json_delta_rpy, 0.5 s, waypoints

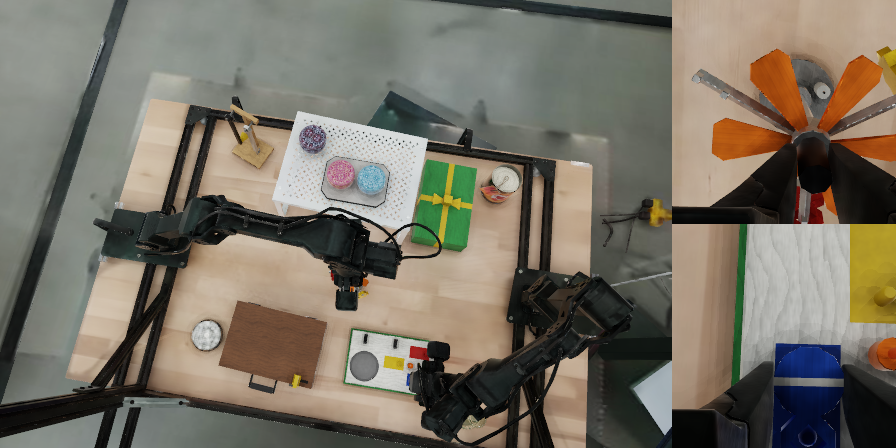R -232 -199 31, -2 46 -89, 100 2 -2, 25. L -25 -11 158, -1 -14 -99, -100 -9 3, 11. Camera -198 -5 1147, 27 4 -96, 16 -99 0

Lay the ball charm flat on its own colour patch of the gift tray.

{"right": {"position": {"x": -0.2, "y": -0.1, "z": -4.5}, "rotation": {"roll": -0.2, "pitch": -0.2, "yaw": 0.3}, "grip": 0.45}, "left": {"position": {"x": 0.2, "y": -0.1, "z": 0.2}, "rotation": {"roll": 0.0, "pitch": -0.1, "yaw": -0.1}, "grip": 0.01}}
